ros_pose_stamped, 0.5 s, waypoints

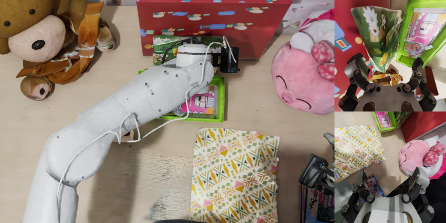R 371 -312 257, 54 47 -70, 84 -35 41, 120. L 610 10 182, 43 2 -90, -90 -7 -43, 120. Camera 189 26 1230, 25 3 -97, 11 -99 0
right_pose: {position: {x: 0.3708, y: -0.3120, z: 0.2565}, orientation: {x: -0.725, y: -0.570, z: -0.386, w: 0.020}}
right_gripper: {position: 0.1198}
left_pose: {position: {x: 0.6104, y: 0.0105, z: 0.1820}, orientation: {x: -0.716, y: 0.662, z: -0.154, w: 0.159}}
left_gripper: {position: 0.1198}

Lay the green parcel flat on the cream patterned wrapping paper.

right_pose: {position: {x: 0.3706, y: -0.3188, z: 0.2571}, orientation: {x: -0.727, y: -0.569, z: -0.384, w: 0.018}}
right_gripper: {position: 0.1201}
left_pose: {position: {x: 0.6149, y: 0.0080, z: 0.1784}, orientation: {x: -0.716, y: 0.663, z: -0.148, w: 0.159}}
left_gripper: {position: 0.1200}
